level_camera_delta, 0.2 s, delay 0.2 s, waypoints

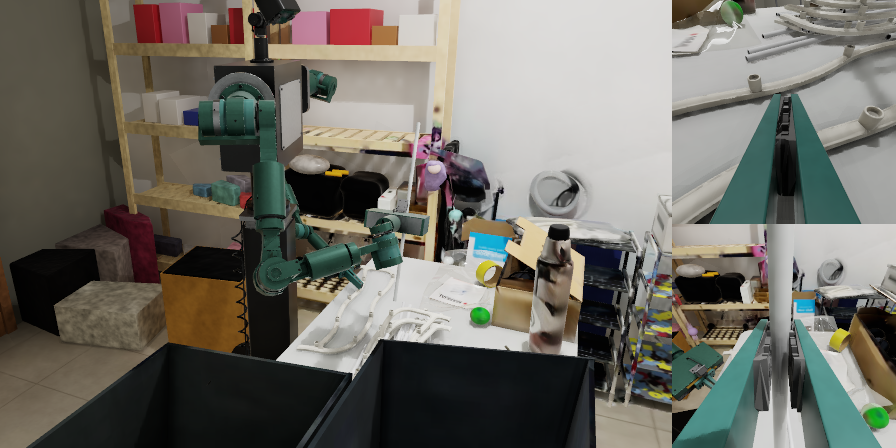R 195 483 1377, 32 24 92, 94 4 -34, 10. L 76 786 1574, 61 35 -71, -76 0 -65, 0. Base. Head -15 58. Camera 821, 0 34 94, 100 0 0

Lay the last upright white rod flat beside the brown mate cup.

R528529390464499507490 L497504502503499504500 B500500500 E503499
